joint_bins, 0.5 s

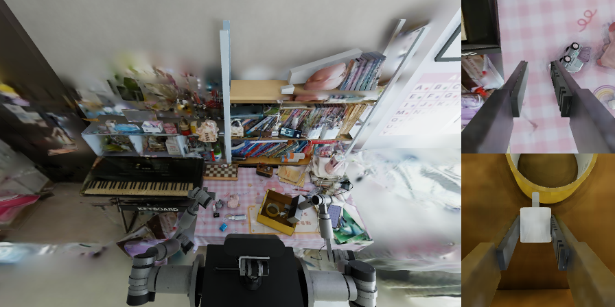R joints 132 -72 -97 -79 43 106 -54, 445 -266 50, 16 38 -91, 92 -40 0, 25. L joints -118 -98 127 -112 4 118 -31, 496 240 154, 43 -3 -90, -9 -100 -1, 20. Camera -112 44 1203, 70 4 -72, 4 -100 -2

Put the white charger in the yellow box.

126 128 127 130 127 124 126 20 128 128 128 128 128 128 128 57
